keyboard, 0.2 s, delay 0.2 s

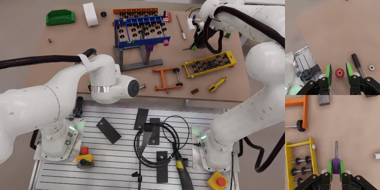R 292 944 701, -36 93 -10, -10 7 99, 14. L -241 938 490, -63 64 44, 56 0 83, 32. Camera 1010, 1 92 40, 100 -1 0

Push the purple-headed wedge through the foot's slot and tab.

R> a25 r11 s19 e10 l2 x14 L> x1
